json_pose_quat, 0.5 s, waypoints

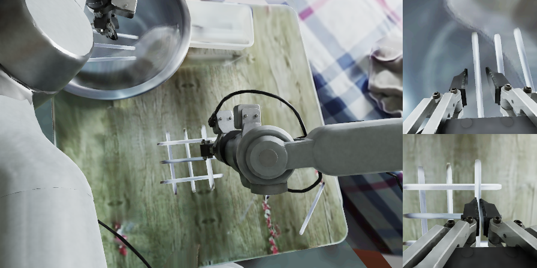R 356 -41 27, 26 2 -97, 9 -100 0, 7. L 645 166 16, 4 -26 -96, -99 10 -7, 25. Camera 151 197 848, 27 -26 -93, -7 -97 25
{"right": {"position": [0.356, -0.041, 0.027], "rotation": [0.004, -0.991, -0.044, -0.130], "gripper": 0.007}, "left": {"position": [0.645, 0.166, 0.016], "rotation": [0.073, 0.660, -0.739, 0.114], "gripper": 0.025}}

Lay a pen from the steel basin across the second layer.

{"right": {"position": [0.356, -0.041, 0.031], "gripper": 0.026}, "left": {"position": [0.644, 0.166, 0.014], "rotation": [0.075, 0.659, -0.740, 0.110], "gripper": 0.000}}
